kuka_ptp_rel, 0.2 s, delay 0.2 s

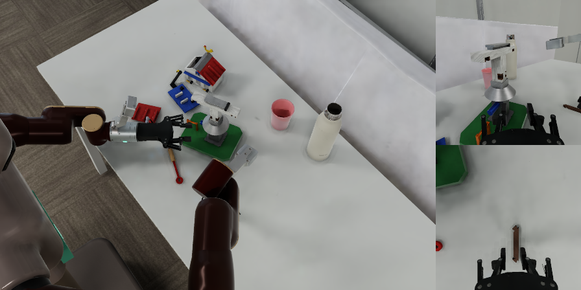R joints 69 40 -81 -92 135 52 -64, 449 -149 39, 18 7 -98, 29 -96 -1, 26. L joints -6 33 34 -92 -30 -12 -9, 488 67 98, 78 -63 0, -63 -78 -1, 36. Camera 154 -519 1218, 30 39 -87, 80 -60 0

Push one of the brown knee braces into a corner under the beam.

R: PTP_REL {A1 -0.05, A2 -0.03, A3 -0.09, A4 0.08, A5 -0.10, A6 -0.02, A7 0.18}
R: GRIP(26.5)
L: GRIP(36.7)
